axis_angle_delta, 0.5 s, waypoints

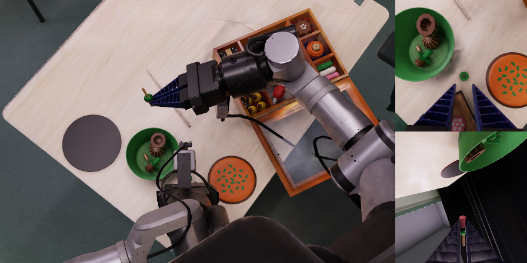R 465 -120 140, 32 87 -37, -83 45 34, 10. L 295 -92 40, 44 -25 -86, -50 -87 0, 29. Camera 136 -16 1105, 23 -14 -96, -54 -84 0

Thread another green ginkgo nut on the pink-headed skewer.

right position: 0.0 -0.1 0.0; rotation: -0.15 0.49 -0.86 0.2; gripper: 0.0
left position: 1.3 -0.6 -2.2; rotation: 0.29 -0.24 -0.93 0.6; gripper: 3.0
